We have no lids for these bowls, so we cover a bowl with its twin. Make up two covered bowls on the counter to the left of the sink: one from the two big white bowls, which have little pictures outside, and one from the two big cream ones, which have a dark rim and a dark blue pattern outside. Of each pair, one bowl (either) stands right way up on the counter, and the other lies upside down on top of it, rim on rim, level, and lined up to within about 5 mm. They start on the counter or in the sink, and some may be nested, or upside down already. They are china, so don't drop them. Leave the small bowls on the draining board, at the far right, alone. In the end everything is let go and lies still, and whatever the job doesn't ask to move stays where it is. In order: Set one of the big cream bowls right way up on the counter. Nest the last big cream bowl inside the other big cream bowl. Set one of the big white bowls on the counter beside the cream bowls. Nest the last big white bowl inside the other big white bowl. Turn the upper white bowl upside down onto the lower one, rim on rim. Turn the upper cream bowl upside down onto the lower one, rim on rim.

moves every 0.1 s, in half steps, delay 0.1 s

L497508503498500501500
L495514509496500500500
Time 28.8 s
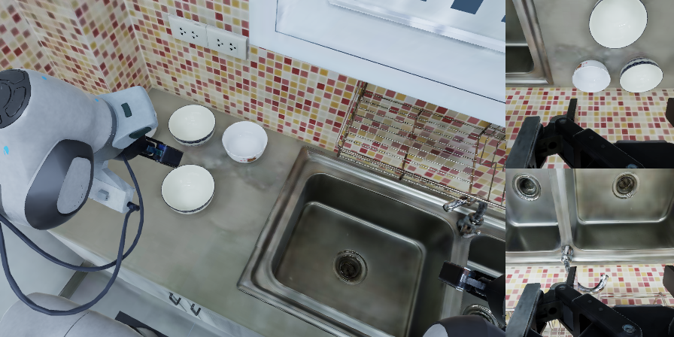C558 R594647287519590540410500543088e519600159 L455644351521588542409502542088e406601210

L482548528487502499491
L466580548478502499491
L453616571468504501483
L446640590463506501491
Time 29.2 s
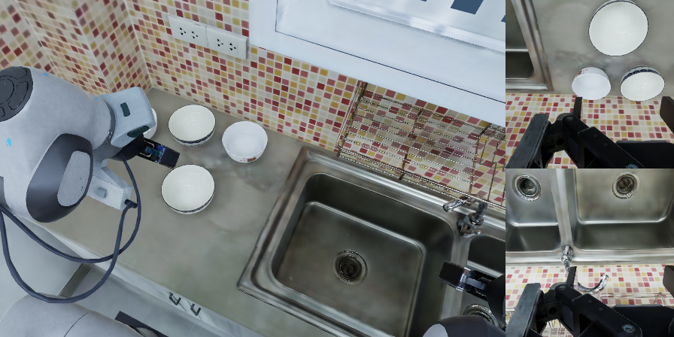C558 R594647287519590540410500543088e519600159 L453650353522590537409505542079e407597214

L442652602458506503482
L443650608456506504490
L447646613456508504482
L451644618457508502491
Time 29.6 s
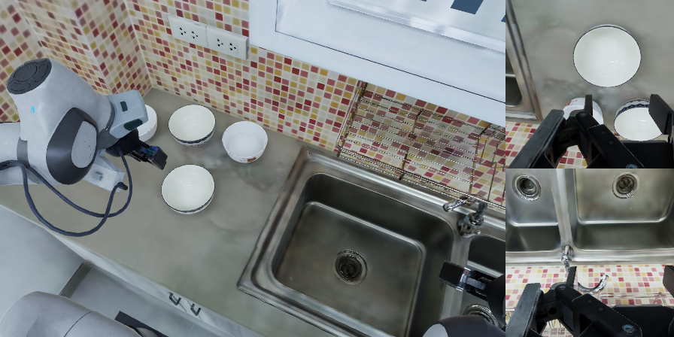C558 R594647287519590540410500543088e519600159 L443673363523596518410514542061e410583236

L457644611460506503482
L460644603465506505490
L475636583472504506490
L487626565478504505500
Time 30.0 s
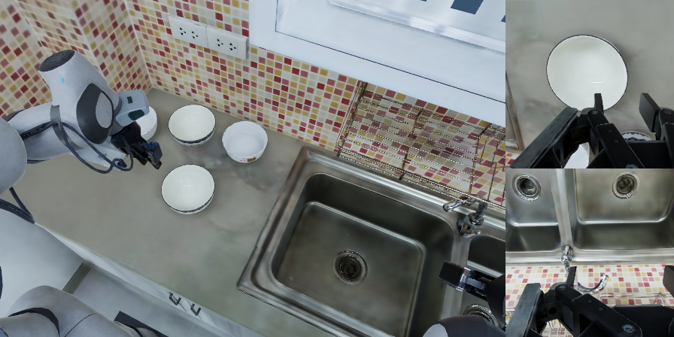C558 R594647287519590540410500543088e519600159 L436694375524597498411523541043e420576269

L500600544486504504500
L505576531495504502500
L508544523
L510520517
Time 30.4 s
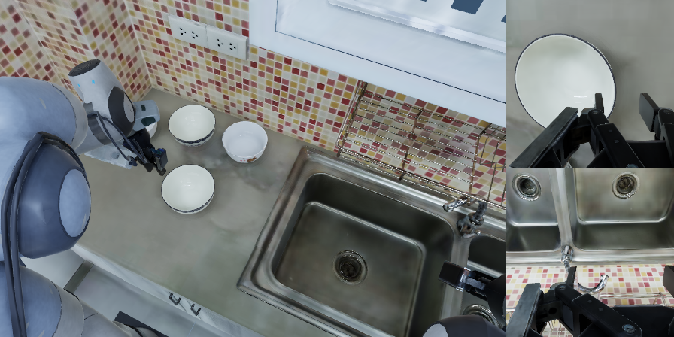C558 R594647287519590540409500543088e519600159 L435711379521597489411524540042e432578289

L509502516
L508494514
L508494514
L507494512
L507496512
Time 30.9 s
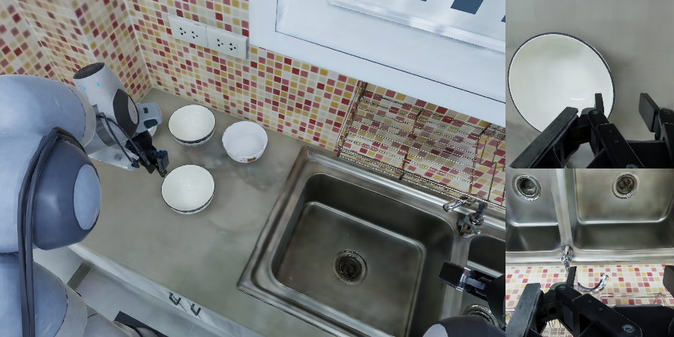C558 R594647287519590540409500543088e519600159 L435713380520597489412523540042e433579291

L507496510
L505498507
L503500503
hold
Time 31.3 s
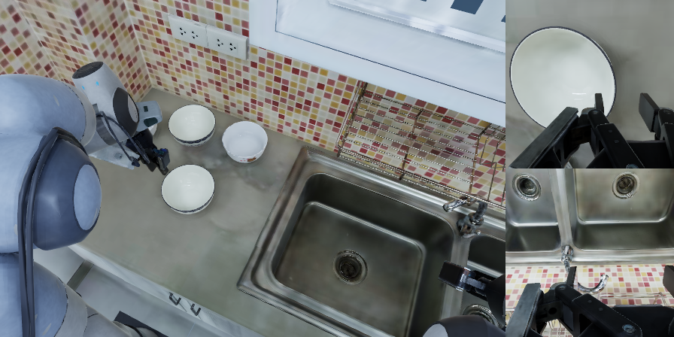C558 R594647287519590540409500543088e519600159 L436712381522597490412524541042e433579291

hold
hold
hold
hold
L500510500
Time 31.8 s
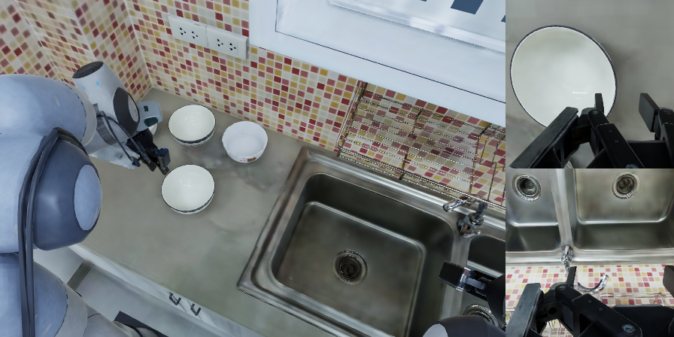C558 R594647287519590540410500543088e519600159 L436712381522597490412524541042e434579292

L504520498
L509546496497500499500
L512570493
L513580490
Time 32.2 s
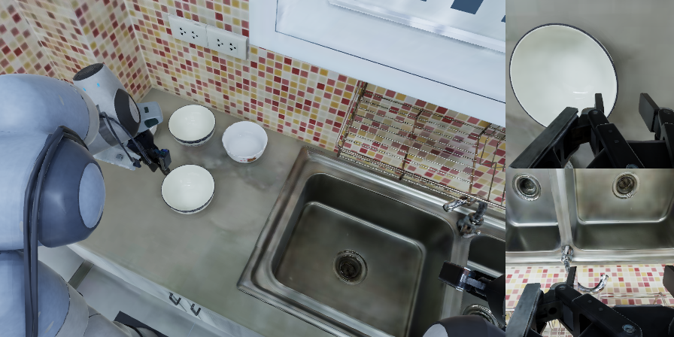C558 R594647287519590540409500543088e519600159 L437715381524597490412526541042e435580294

L513582490
L510560489
L507540490
L503516492
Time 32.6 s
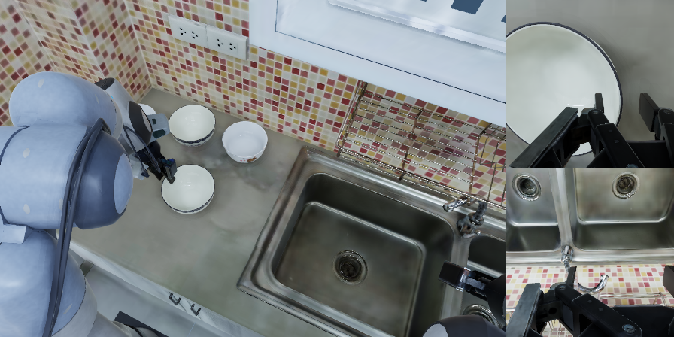C558 R594647287519590540409500543088e519600159 L439725381522597489412525541042e440583300

L502502495
L503496497500498500460
L503496497500498500460
L502496495500498500460
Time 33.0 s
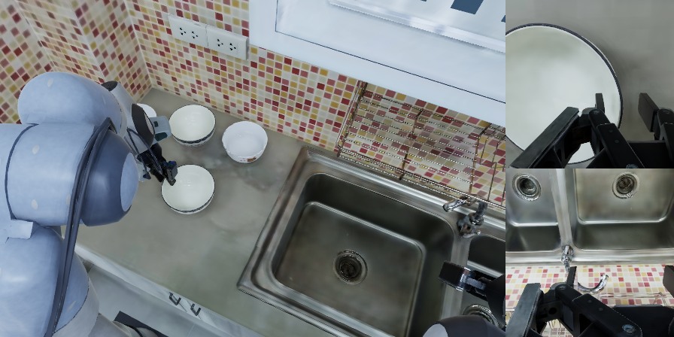C558 R594647287519590540409500543088e519600159 L439726380522597489412524541033e440583301

L504496494499498498476
L504496494499498498491
L504496494499498498495
L502496495499498498495
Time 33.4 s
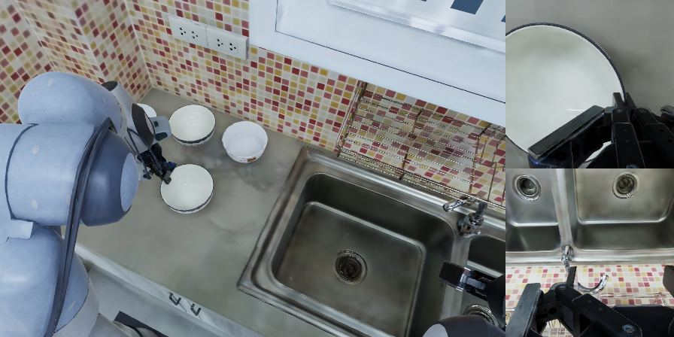C558 R594647287519590540409500543088e519600159 L439726381521597489412524541005e440583301

L502496495499498498495
L502496495
L502496495
L502496495
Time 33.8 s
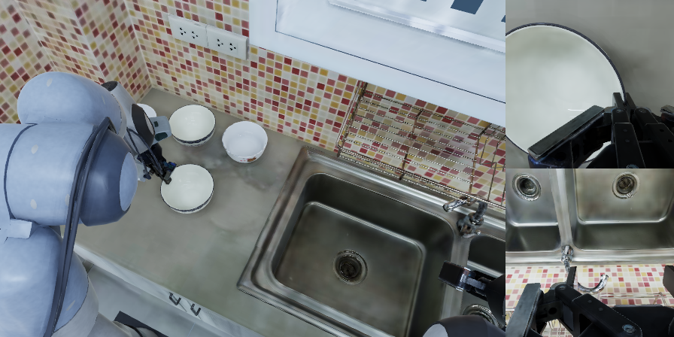C558 R594647287519590540409500543088e519600159 L439726381522597489412524540005e440583301

L502496495
L502496495
L502496495
L501496497
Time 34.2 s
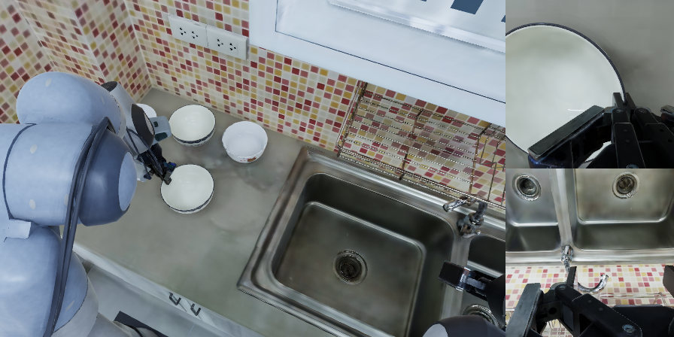C558 R594647287519590540409500543088e519600159 L439726380522597489412525540005e440583301

L499494498
L500494500
L499494503
L499496503
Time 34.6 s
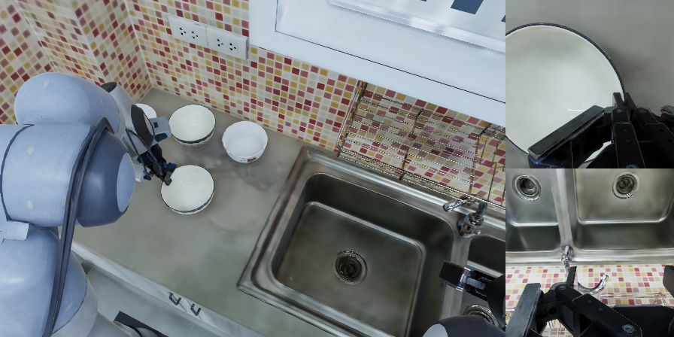C558 R594647287519590540409500543088e519600159 L439726380523597489412525540005e440583301

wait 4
L497496499
L497490499
L490472498
L482454495
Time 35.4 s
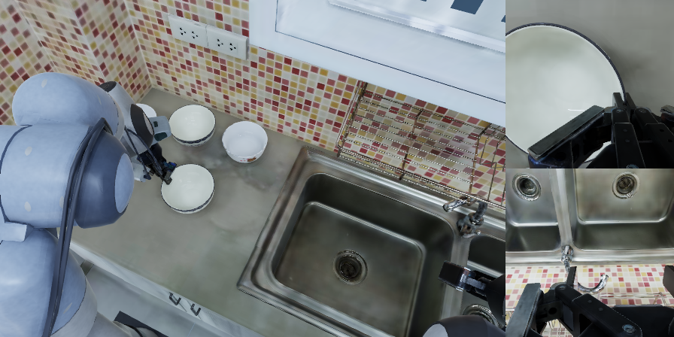C558 R594647287519590540409500543088e519600159 L439725380522597489412525540005e439583300

L452442480
L426438467
L388448449
L364458433
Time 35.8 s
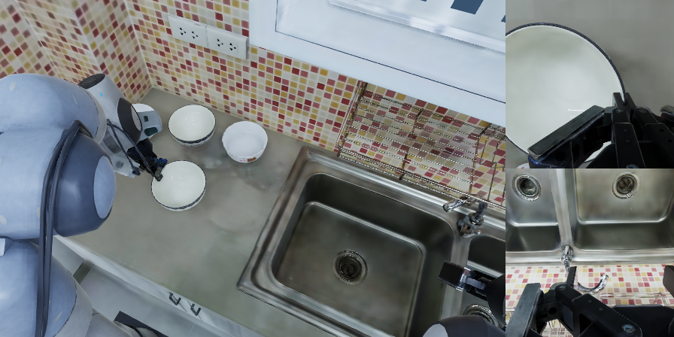C558 R594647287519590540409500543088e519600159 L432719379521597489411524540005e435580295

L360478431
L365494433503504497495
L414526455503506497495
L456552476502506499495
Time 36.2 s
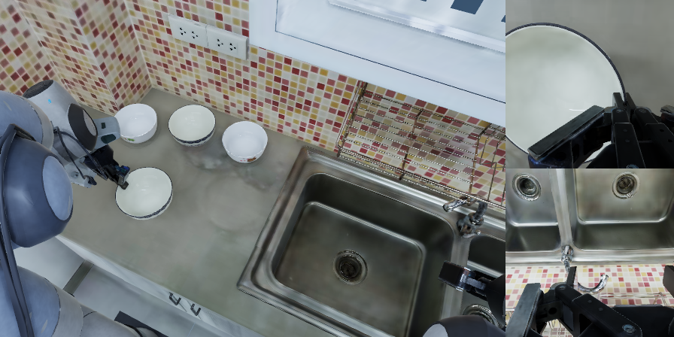C558 R594647287519590540409500543088e519600159 L410715369522597490411524538005e427578288

L489558494501506502495
L502560510
L500554515
L497548519
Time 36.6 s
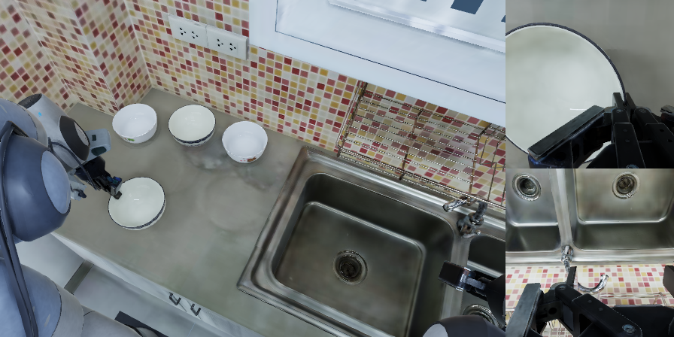C558 R594647287519590540409500543088e519600159 L407720365523597490412525539005e426578289

L493538518
L493528518
L491520519
L492516521
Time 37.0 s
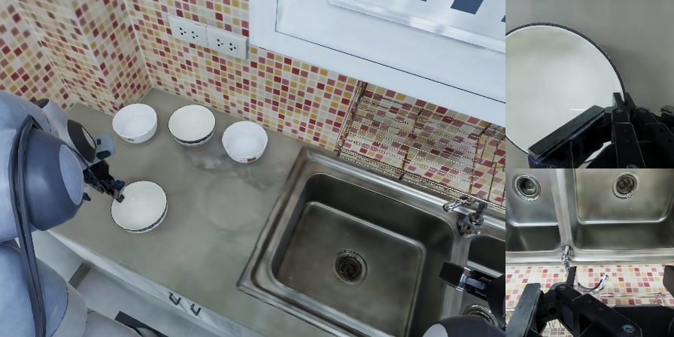C558 R594647287519590540409500543088e519600159 L408724364522597489411525539005e428579293

L494514520
L494514520
L493514518
L493512514
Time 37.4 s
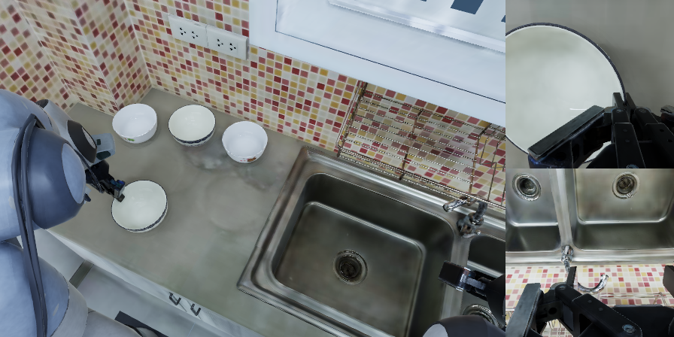C558 R594647287519590540409500543088e519600159 L408724365523597490412525540005e428580294

L494508511
L496504506
hold
L502496499
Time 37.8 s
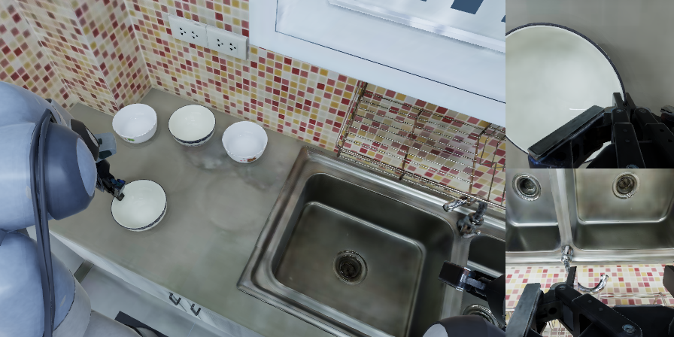C558 R594647287519590540409500543088e519600159 L406726367521597490412524540005e430581297

L505494496
L505496496
L505496496
L505496496
L505496496
L505496496
L505496496
L505496496
L505496496
L505496496
L505496496
L505496496
L503496497
L503498497
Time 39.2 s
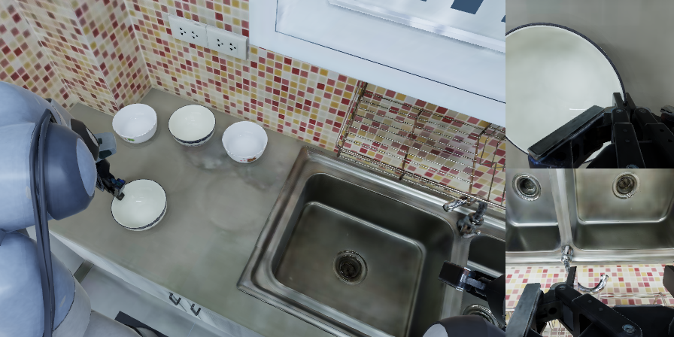C558 R594647287519590540409500543088e519600159 L407726367522597490412524540005e430581296

hold
hold
hold
hold
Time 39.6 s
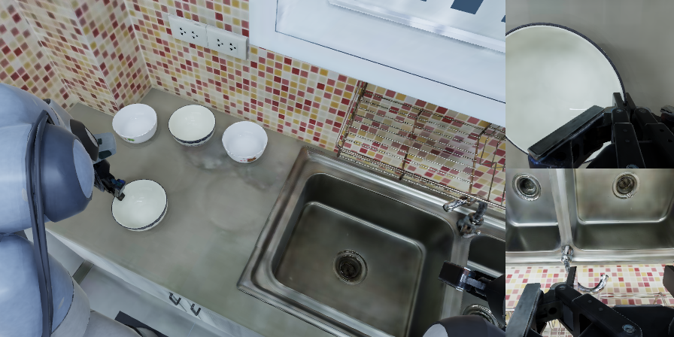C558 R594647287519590540409500543088e519600159 L407726367522597490412524540005e429580296

hold
L498500501500500500537
L498500501500500500537
L498500501500500500537
L498502501500500500524
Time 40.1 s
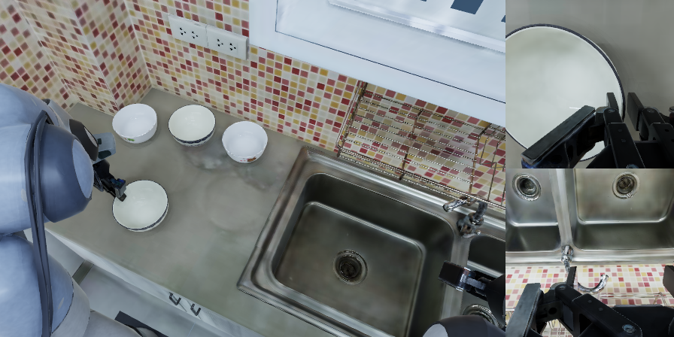C558 R594647287519590540409500543088e519600159 L407725367522597490412524540024e429580296

L498504501498500501511
L498506501
L498506501
L496504502
L496504502
L496504502
L496504502
L496504502
L495498502
L493492503
L490466511499498503500
L488440518499494503500
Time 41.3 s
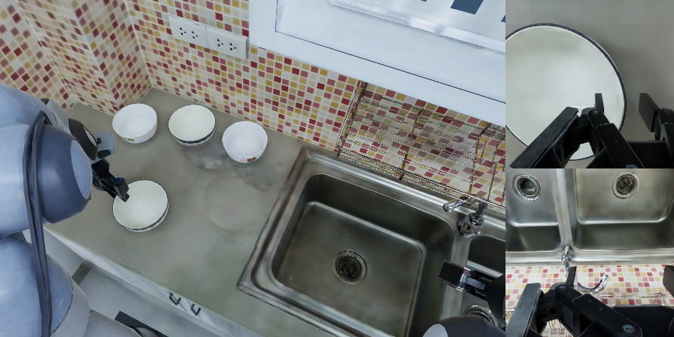C558 R594647287519590540409500543088e519600159 L407725367523597490412525540042e429580295

L498420540499480503500
L515408559501468502500
L540414585501450502500
L557426604501436502500
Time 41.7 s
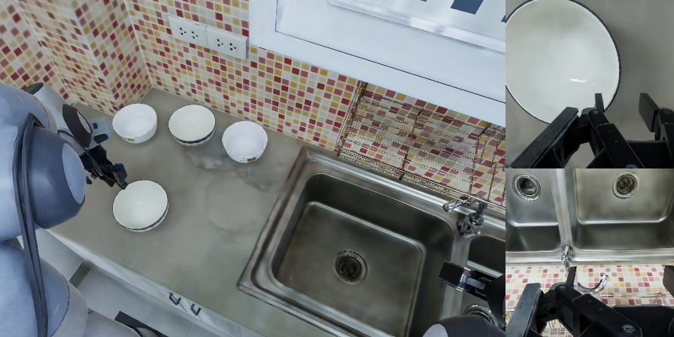C558 R594647287519590540409500543088e519600159 L408716374524597492408525530042e428579293

L570438618499426503500
L579448629498422501500
L578456638500418500500
L572466643498416501500
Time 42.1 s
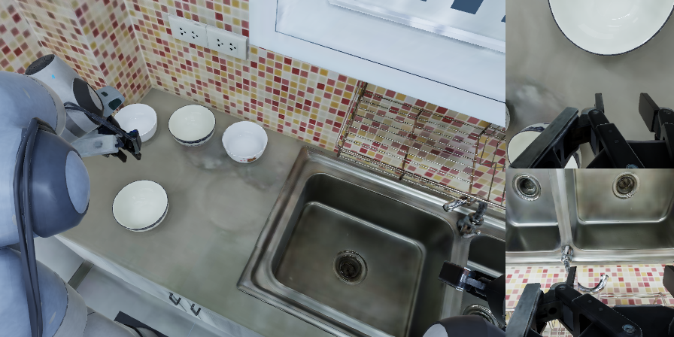C558 R594647287519590540409500543088e519600159 L421704393525597502404525489042e431580294

L564484640499420503500
L557498634500426504500
L546524613500442504500
L538544595500454504500
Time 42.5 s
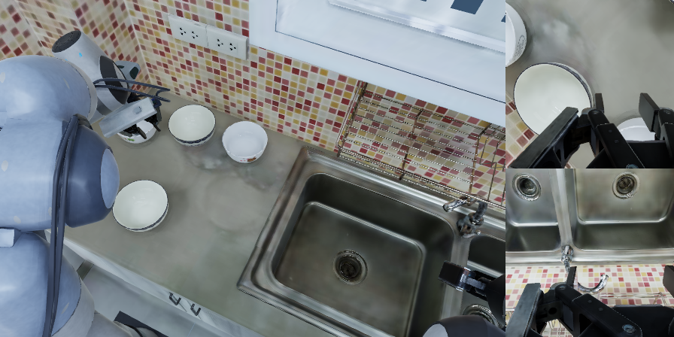C558 R594647287519590540409500543088e519600159 L431701408524597509413526458042e437582299

L522558569500470504500
L509562551502480504500
L500548535502488504500
L494530527503492503500
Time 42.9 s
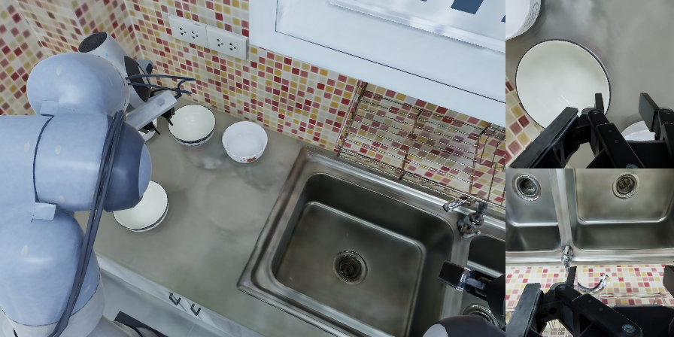C558 R594647287519590540409500543088e519600159 L436709417521597511419524446042e443587307

L492512521503494503500
L490500517504494500500
L492498517504494500500
L491498515504494500500
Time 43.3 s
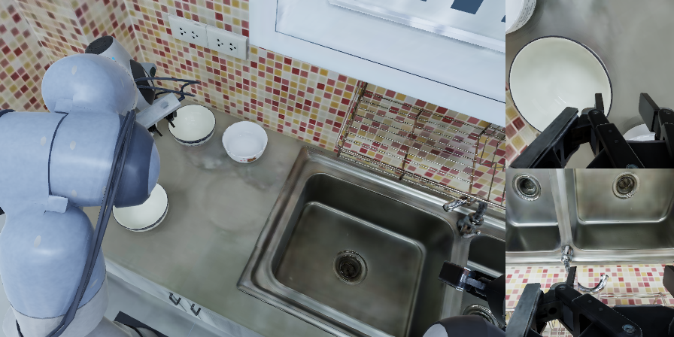C558 R594647287519590540409500543088e519600159 L436711418520597511420523445042e444589310

L490498513504494500500
L491500510
L494500507
L497502503
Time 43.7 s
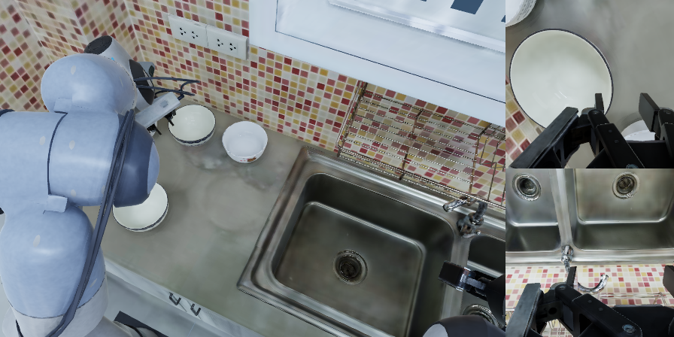C558 R594647287519590540409500543088e519600159 L435711419520597513421524444042e444589310

hold
hold
hold
L503510503
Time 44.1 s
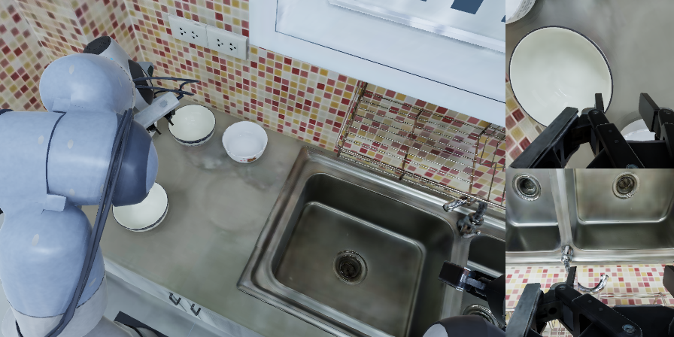C558 R594647287519590540409500543088e519600159 L435711419520597514421524443042e444589310

L505520507
L512548512
L514574518
L513584519
L510584517501506502500
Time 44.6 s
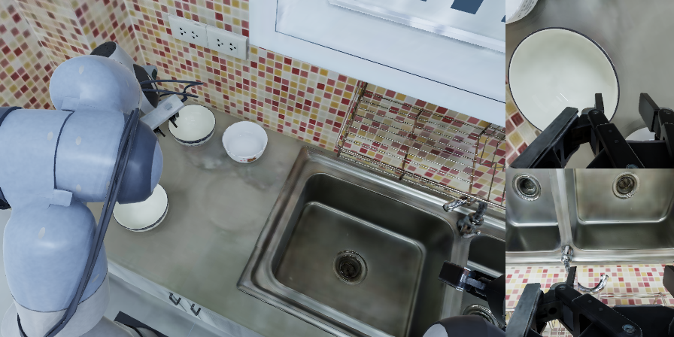C558 R594647287519590540409500543088e519600159 L438717420521597514423525442042e445591313

L505560515501506502500
L499536513501506502500
L497512508503506501500
L496496506502506499500
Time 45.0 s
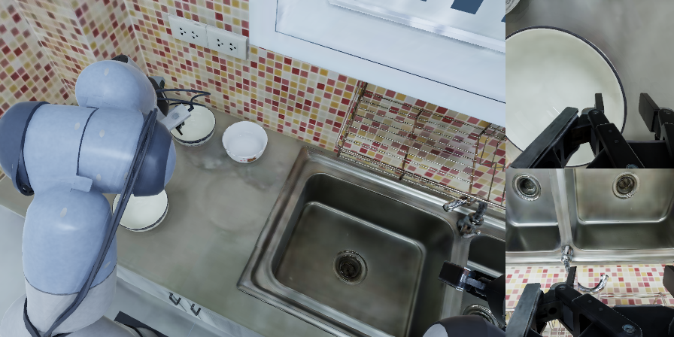C558 R594647287519590540409500543088e519600159 L439727422520597513423524441042e447597319

L496492502502506499460
L496494500502506499460
L499494498502506499460
L498496496502508499476
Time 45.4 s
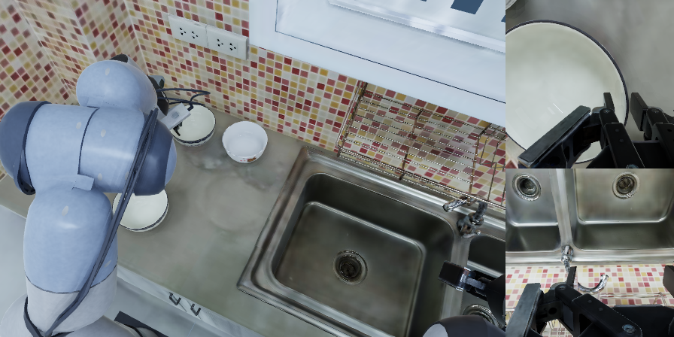C558 R594647287519590540409500543088e519600159 L439727423520597514423524441017e447597319

L500496496502508499491
L498494496500506500495
L501492497500502500495
L501492497499502498495
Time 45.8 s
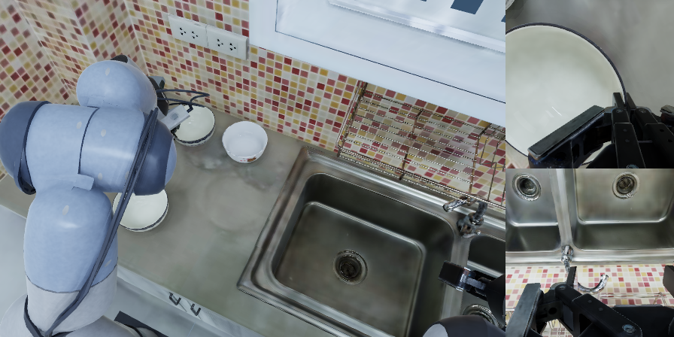C558 R594647287519590540409500543088e519600159 L439727423520597514421524444005e447597319

L501492497
L501492497
L502492499
L502492499
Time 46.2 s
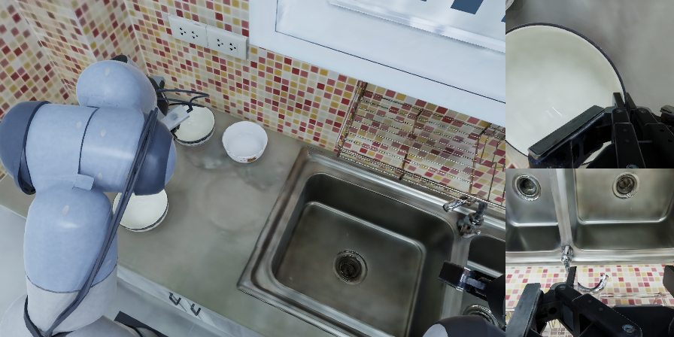C558 R594647287519590540409500543088e519600159 L438727423520597513421524444005e447597319

L502492499
L502492499
L500494500
L500496500
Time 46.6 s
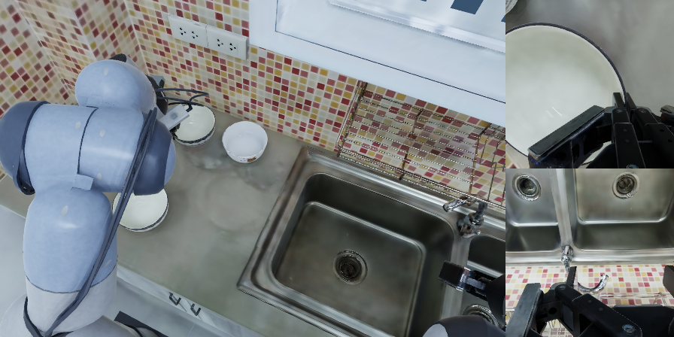C558 R594647287519590540409500543088e519600159 L439726423521597513421524444005e447597319

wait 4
L499496498
L499492498
L496470491501502502495
L493450484501508502495
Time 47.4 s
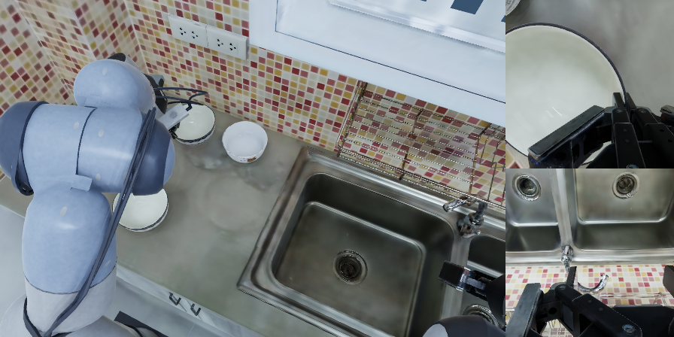C558 R594647287519590540409500543088e519600159 L439725423521597513421525444005e446596318

L477432453501524502495
L463422420499538503495
L443424376498558505495
L431430343498570505495
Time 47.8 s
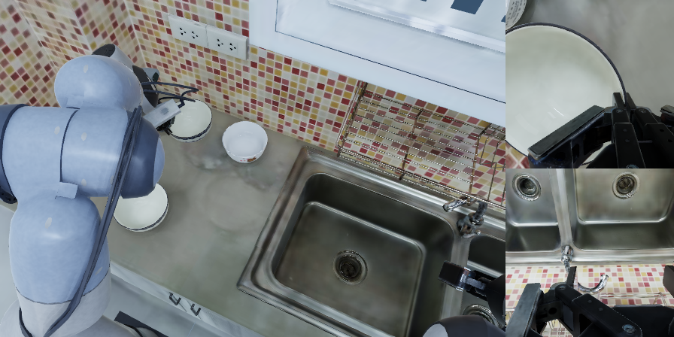C558 R594647287519590540409500543088e519600159 L435717419522597511415525454005e443592313

L424434324499580503495
L423436315498582501495
L424436317500584500495
L425438321503586501495
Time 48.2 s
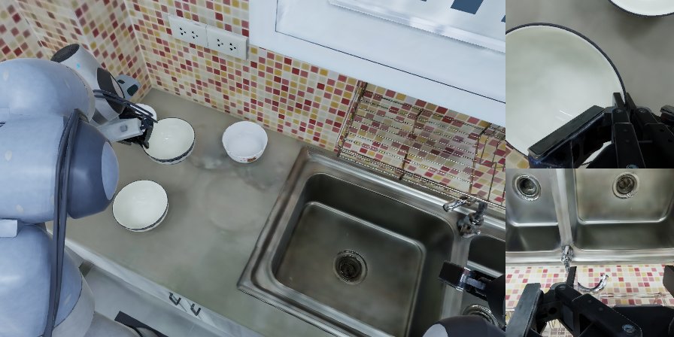C558 R594647287519590540409500543088e519600159 L422708397523597501403523490005e433582298

L425454334504582498495
L423470346503578497495
L445520391503556497495
L465564430502536499495
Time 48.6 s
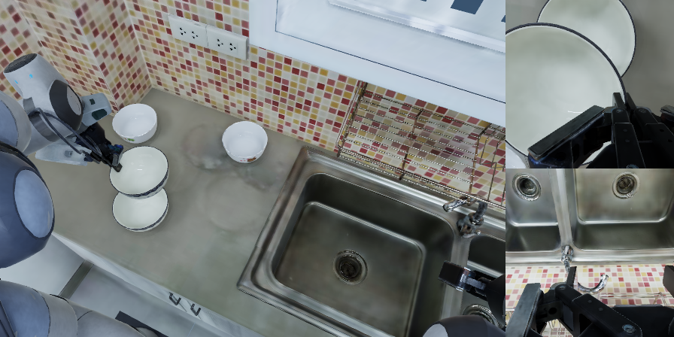C558 R594647287519590540409500543088e519600159 L410701374524597492408525529005e424576282

L485594467502520504495
L496608491501510508495
L498596505499504507495
L497580512499502507495
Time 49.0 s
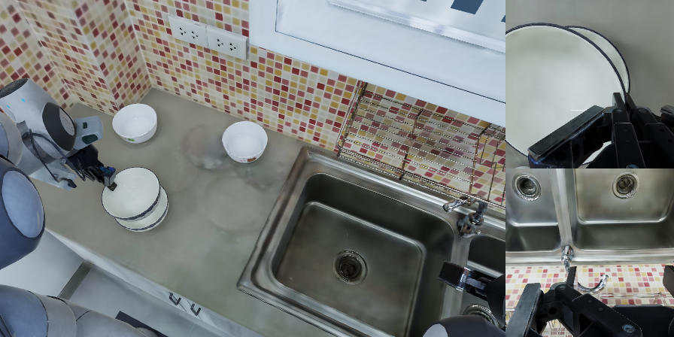C558 R594647287519590540409500543088e519600159 L407710366525596490412527540005e423576281

L498560514499502507495
L497544517501500506495
L499530518501500506495
L497520519
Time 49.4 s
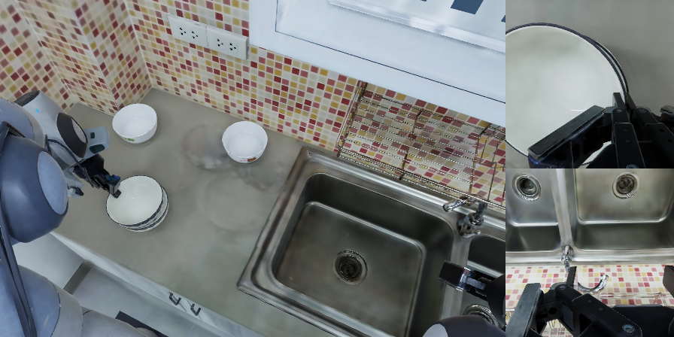C558 R594647287519590540409500543088e519600159 L407718365524596489412527540005e425578288

L497514517
L497514517
L497514517
L497514517
L498512514
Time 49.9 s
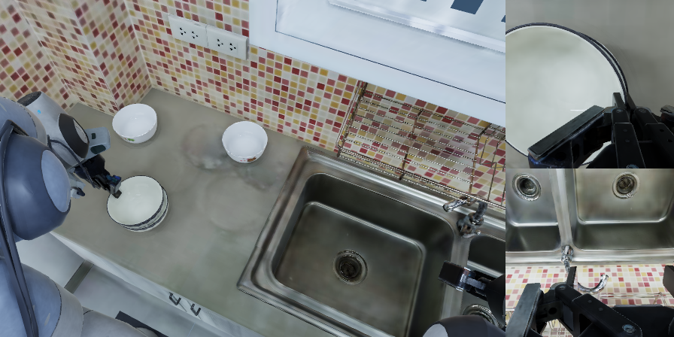C558 R594647287519590540409500543088e519600159 L407719366524597489412526540005e426578289

L499510512
L499506507
L499502503
hold
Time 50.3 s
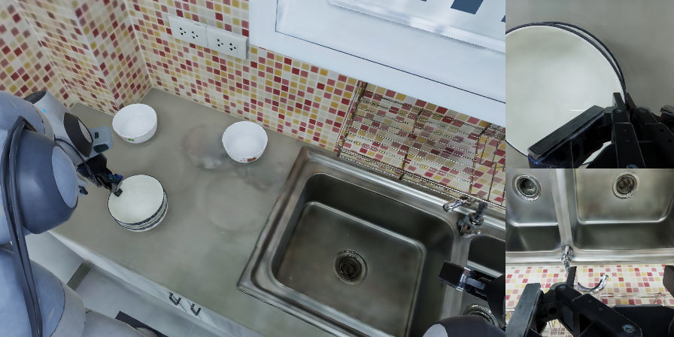C558 R594647287519590540409500543088e519600159 L407720368522597489412524541005e427579291

hold
L500500496
L501500497
L500500496
L500500496
L500500496
L500500496
L500500496
L500500496
L500500496
L500500496
L500500496
L500500496
L501500497
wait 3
L503500497500500500537
L503500497500500500537
